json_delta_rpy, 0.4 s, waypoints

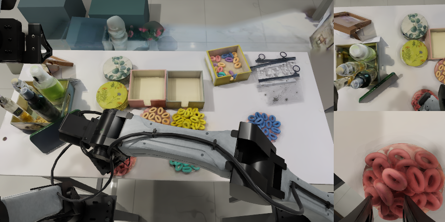R 133 218 50, 5 22 -97, 68 -72 -13, 32. L 273 352 325, 49 -1 -87, -1 -100 0, 98. Camera -23 52 679, 43 4 -90, 3 -100 -2

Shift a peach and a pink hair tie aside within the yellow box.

{"right": {"position": {"x": 53.7, "y": -54.7, "z": 43.5}, "rotation": {"roll": 3.0, "pitch": 1.2, "yaw": -5.1}, "grip": 0.44}, "left": {"position": {"x": 0.1, "y": -0.1, "z": 0.3}, "rotation": {"roll": 0.0, "pitch": -0.1, "yaw": 0.0}}}
